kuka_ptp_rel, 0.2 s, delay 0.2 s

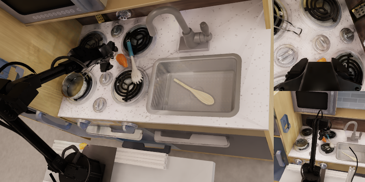R joints -8 19 26 54 30 -126, 370 8 118, 43 32 -84, 88 -34 32, 49. Camera -7 -500 767, 32 49 -81, 17 -87 -46

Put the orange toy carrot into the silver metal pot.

PTP_REL {A1 -0.13, A2 0.93, A3 -0.35, A4 1.08, A5 -0.36, A6 -1.09}
GRIP(50.4)
